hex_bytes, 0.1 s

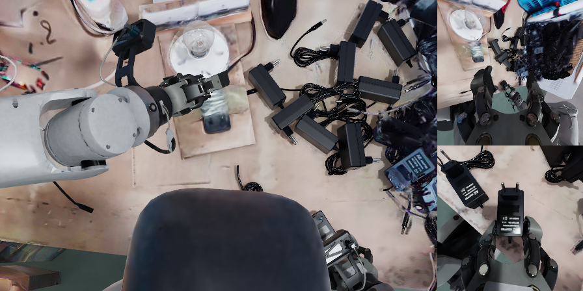R 206 1255 24, -40 67 62, 84 0 54, 53. L -21 975 261, 57 70 44, 74 -67 12, 68. Camera 1280, 0 99 17, 100 0 0

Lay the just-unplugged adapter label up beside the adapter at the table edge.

7E2800813800800800E6A7F581C7F782A7FA8146F3
